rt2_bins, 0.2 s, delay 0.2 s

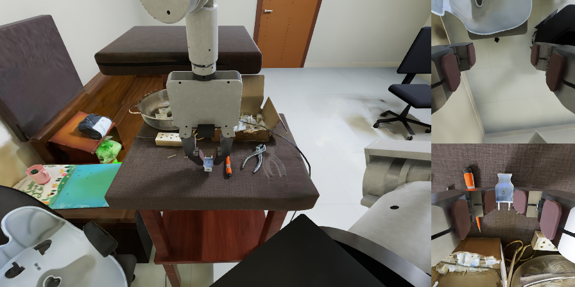R 426 -270 33, 11 -8 -99, 58 81 0, 28. L 443 441 -26, -6 -1 -100, -65 -76 5, 102. Base. Head -35 40. Camera 48 -35 475, 63 -43 -65, -57 -82 0

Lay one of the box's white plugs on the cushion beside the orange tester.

0 128 130 126 129 128 128 185 128 128 128 128 128 128 0 128 128 128 128 128
